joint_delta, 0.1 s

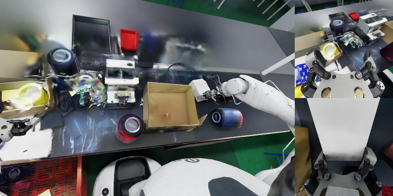R joints -146 32 124 -82 20 2 46, 478 -424 30, 24 5 -97, 20 -98 0, 107. L joints 94 -74 -148 -118 14 -51 -76, 353 449 221, 89 -36 -29, -38 -93 0, 120. Camera 150 205 711, 40 -29 -87, -13 -96 27

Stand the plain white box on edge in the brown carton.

R531495510489523522539459
